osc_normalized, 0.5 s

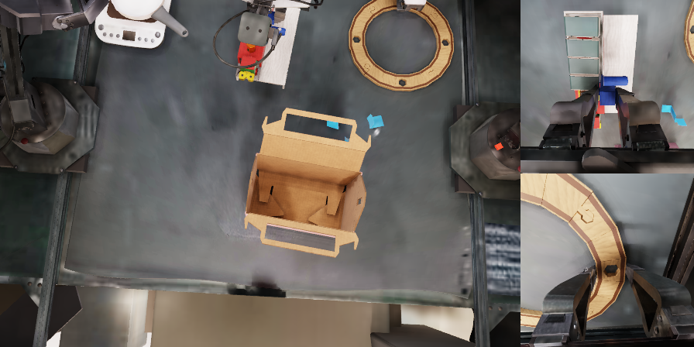R 348 -271 13, 0 0 -100, 100 1 0, 34. L 197 21 158, 1 -3 -100, -15 -99 2, 17. Camera -259 20 928, 20 0 -98, 6 -100 1

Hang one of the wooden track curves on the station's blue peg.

[-0.020, 0.068, 0.333, 0.041, -0.156, 0.125, 1.00, 0.000, 0.000, 0.000, 0.000, 0.000, 0.000, 1.00]
